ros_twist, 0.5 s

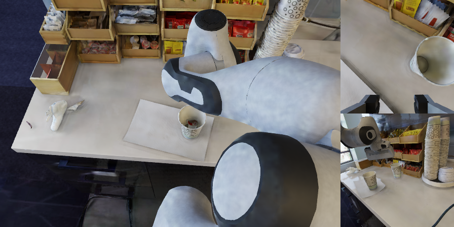R 503 -27 155, 20 5 -98, 51 -86 6, 38. Camera -6 4 804, 49 5 -87, 9 -100 0

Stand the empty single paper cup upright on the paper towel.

twist: {linear: {x: 0.049, y: 0.000, z: -0.008}, angular: {x: 0.00, y: -0.07, z: -0.13}}
gripper: {position: 0.039}
